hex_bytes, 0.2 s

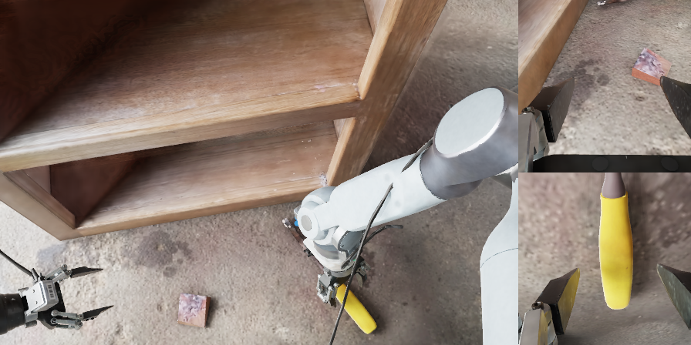R 178 1168 167, 23 93 -30, 81 0 59, 68. L -290 1079 165, 83 47 31, 35 0 -93, 72. Camera 1212, 0 94 35, 100 0 0

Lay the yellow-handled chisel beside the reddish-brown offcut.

81B7FF8758067FF8075768008008008008008004DE
